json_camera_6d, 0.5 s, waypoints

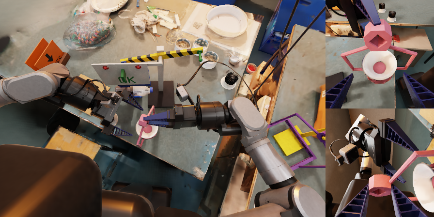R -50 37 501, -100 0 -1, 0 36 93, 40. L -95 45 559, 81 45 36, -34 88 -33, 96. Camera 762, 0 -35 -94
{"right": {"position": [-0.050, 0.037, 0.501], "rotation": [-0.002, -0.932, 0.362, -0.005, 0.362, 0.932], "gripper": 0.040}, "left": {"position": [-0.095, 0.045, 0.559], "rotation": [0.467, -0.146, -0.872, -0.343, 0.879, -0.331], "gripper": 0.096}}

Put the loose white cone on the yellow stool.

{"right": {"position": [-0.050, 0.037, 0.501], "rotation": [-0.002, -0.932, 0.361, -0.005, 0.361, 0.932], "gripper": 0.027}, "left": {"position": [-0.058, 0.067, 0.572], "rotation": [0.456, -0.157, -0.876, -0.342, 0.878, -0.336], "gripper": 0.070}}
